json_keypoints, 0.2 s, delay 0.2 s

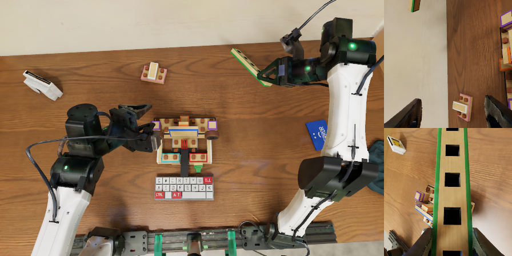R 418 -212 306, 30 69 -66, 25 -72 -65, 31. L 321 104 296, 61 -66 -43, -58 -1 -82, 55. Camera 48 -5 911, 35 0 -94, -4 -100 -1
{"right": {"points": [382.0, -295.5, 384.7, 412.1, -194.0, 322.6, 424.6, -230.9, 289.5]}, "left": {"points": [246.9, 184.0, 347.5, 299.2, 103.8, 266.0, 342.3, 104.8, 326.9]}}

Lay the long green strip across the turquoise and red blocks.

{"right": {"points": [363.5, -246.4, 406.6, 391.3, -147.1, 344.5, 395.7, -159.6, 329.6]}, "left": {"points": [250.5, 198.2, 338.6, 306.2, 105.9, 273.7, 341.9, 111.7, 340.2]}}
